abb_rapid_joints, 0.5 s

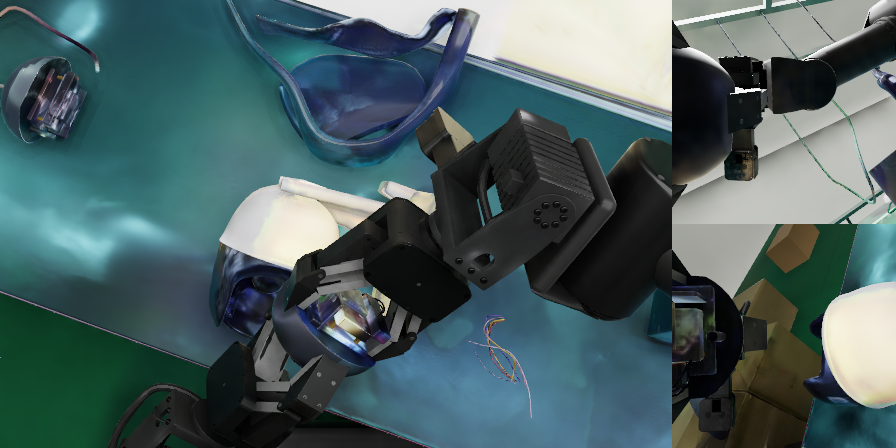R joints -26 -31 57 -106 -173 24 -71, 229 68 225, -46 69 -56, -44 -72 -53, 70. L joints 36 26 -26 -104 -114 19 55, 233 66 227, 61 -67 42, 66 15 -73, 87. Camera 175 61 920, 19 0 -98, -1 -100 0
T_ROB_R: MoveAbsJ [-26.4,-31.5,56.7,-105.8,-173.5,23.6,-71.0], vmax, fine, tool0;
T_ROB_R: g_MoveTo 70.2;
T_ROB_L: MoveAbsJ [35.5,26.5,-25.8,-104.0,-113.7,18.5,55.1], vmax, fine, tool0;
T_ROB_L: g_MoveTo 86.5;

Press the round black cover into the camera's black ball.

T_ROB_R: MoveAbsJ [-26.4,-31.6,56.8,-106.1,-173.4,23.5,-70.9], vmax, fine, tool0;
T_ROB_R: g_MoveTo 84.3;
T_ROB_L: MoveAbsJ [36.0,26.7,-25.8,-104.3,-113.5,18.6,54.9], vmax, fine, tool0;
T_ROB_L: g_MoveTo 44.9;
